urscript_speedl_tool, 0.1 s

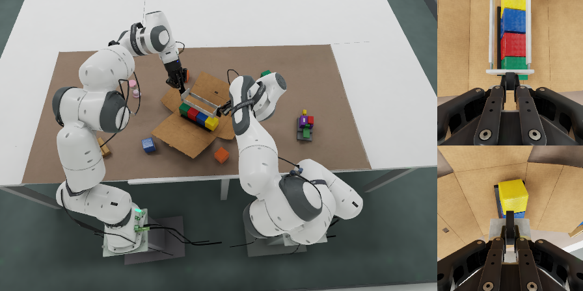R 15 976 642, -60 79 15, -51 -23 -83, 13. L -166 980 756, 24 88 -41, -52 -24 -82, 13. Camera 1111, 1 90 43, 100 -1 0

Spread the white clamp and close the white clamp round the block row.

speedl(in_tool([0.048, -0.002, -0.036, 0.00, 0.00, 0.00]), a=5) # right
rq_move(254) # right
speedl(in_tool([-0.054, 0.004, -0.022, 0.00, 0.00, 0.00]), a=5) # left
rq_move(254) # left
